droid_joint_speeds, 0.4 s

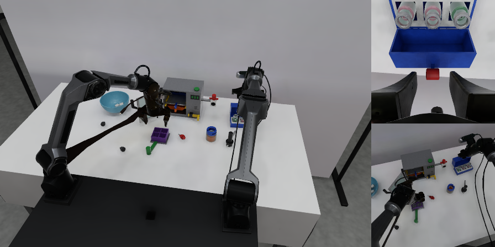R joints -9 147 -130 7 53 -15, 607 -322 127, 46 5 -89, -11 99 0, 41. L joints -35 127 -92 9 52 -39, 397 68 97, 17 -1 -99, 0 100 -1, 86. Camera -498 -229 888, 75 13 -65, 18 -98 0

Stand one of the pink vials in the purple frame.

[-0.15, -0.38, 0.70, 0.25, -0.38, -0.44, 0.64, 0.00, 0.00, 0.00, 0.00, 0.00, 0.01, 0.13]
